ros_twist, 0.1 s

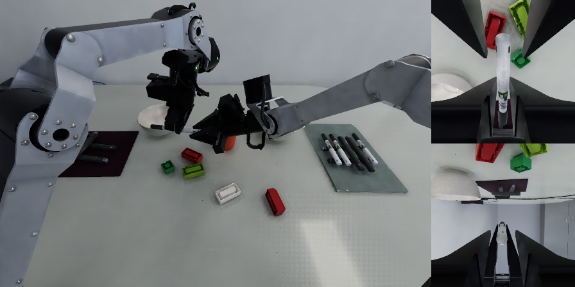R 385 56 145, 15 92 -35, -99 16 0, 34. L 394 101 146, 4 21 -98, -99 15 0, 13. Camera 30 -1 463, 70 0 -71, 1 -100 0

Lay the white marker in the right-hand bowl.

right_twist: {linear: {x: 0.000, y: 0.000, z: 0.000}, angular: {x: 0.00, y: 0.00, z: 0.00}}
right_gripper: {position: 0.035}
left_twist: {linear: {x: -0.010, y: -0.015, z: 0.008}, angular: {x: 0.00, y: 0.00, z: 0.00}}
left_gripper: {position: 0.000}
